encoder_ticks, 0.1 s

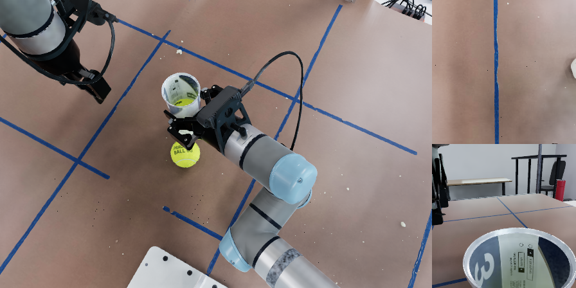R joints 18 -37 55 4 90 12, 402 201 144, 26 90 -34, 96 -28 0, 75. L joints -36 -88 -131 -92 -114 -63, 321 372 181, 1 0 -100, -2 -100 0, 87. Camera 148 -15 771, 30 16 -94, 46 -89 0
2255,1632,2678,2098,3077,2186,75,1634,1049,559,1003,746,1333,87

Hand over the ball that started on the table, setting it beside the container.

2256,1631,2683,2094,3078,2186,36,1634,1049,559,1003,746,1333,87
